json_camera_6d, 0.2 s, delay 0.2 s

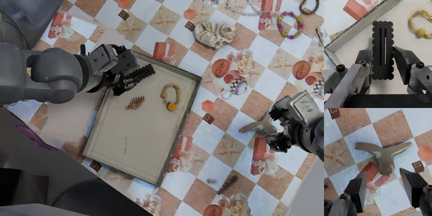R 264 54 1030, -14 1 99, 79 -61 12, 48. L -62 -81 1088, 47 -8 88, 46 87 -17, 28. Camera 1107, 0 -19 -98
{"right": {"position": [0.264, 0.054, 1.030], "rotation": [-0.601, -0.795, -0.076, 0.786, -0.606, 0.123], "gripper": 0.048}, "left": {"position": [-0.062, -0.081, 1.088], "rotation": [0.756, -0.483, -0.443, 0.460, 0.872, -0.166], "gripper": 0.028}}

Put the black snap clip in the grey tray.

{"right": {"position": [0.265, 0.056, 1.038], "rotation": [-0.597, -0.800, -0.062, 0.790, -0.600, 0.124], "gripper": 0.048}, "left": {"position": [-0.062, -0.078, 1.100], "rotation": [0.756, -0.476, -0.449, 0.453, 0.876, -0.166], "gripper": 0.018}}
